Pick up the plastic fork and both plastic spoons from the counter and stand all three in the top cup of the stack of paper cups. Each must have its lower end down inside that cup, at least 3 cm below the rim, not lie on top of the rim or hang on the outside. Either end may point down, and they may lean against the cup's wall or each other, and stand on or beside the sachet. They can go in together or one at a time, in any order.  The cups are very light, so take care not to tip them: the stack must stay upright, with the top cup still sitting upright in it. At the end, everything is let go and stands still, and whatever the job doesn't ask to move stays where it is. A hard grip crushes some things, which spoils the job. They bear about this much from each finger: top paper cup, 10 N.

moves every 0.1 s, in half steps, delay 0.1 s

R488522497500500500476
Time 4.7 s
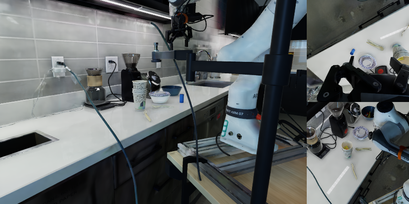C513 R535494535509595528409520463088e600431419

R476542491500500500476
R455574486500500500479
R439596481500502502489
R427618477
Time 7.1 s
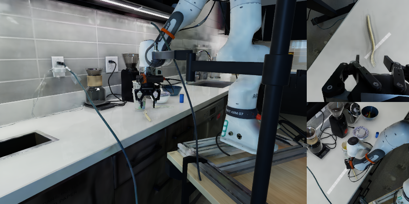C513 R492571519500600499400500494064e570428478

R496500504
hold
hold
hold
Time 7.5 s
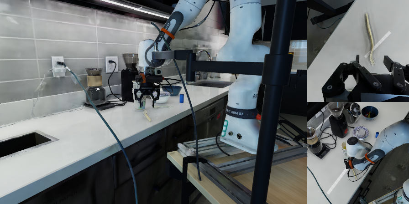C513 R491571519500600500400500495064e570429479

hold
hold
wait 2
R498514496
R494530494
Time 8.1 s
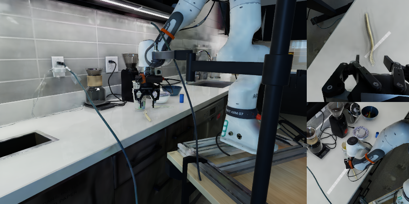C513 R491571519500600500400500495064e570429479

R490542492500500500468
R488552493498502500468
R488548495498502502471
R490540496498502502481
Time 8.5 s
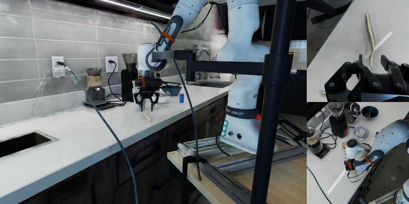C513 R491576518502600501400502495046e568431483

R490526500498500502491
R492512500
R492504502
R494500502
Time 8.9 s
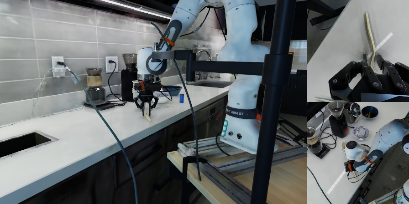C513 R490581518502600499400502495032e566433486

R496498500
hold
R498500500500500502468
R500500500500500502468
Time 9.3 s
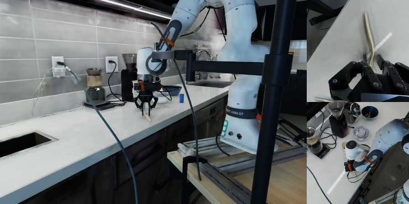C513 R490580518501600500400501495030e566433487

R500500500500500502471
R502500500500500500481
R504500498500500500491
R504500498
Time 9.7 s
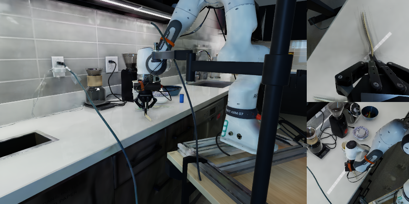C513 R489580518500600500400500495002e566433487

R504500498
R504500498
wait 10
R502484500
R502466500502498502498
R498438502507486512498
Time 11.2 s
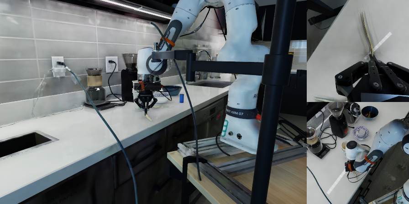C513 R490580518500600500400500495002e566432485

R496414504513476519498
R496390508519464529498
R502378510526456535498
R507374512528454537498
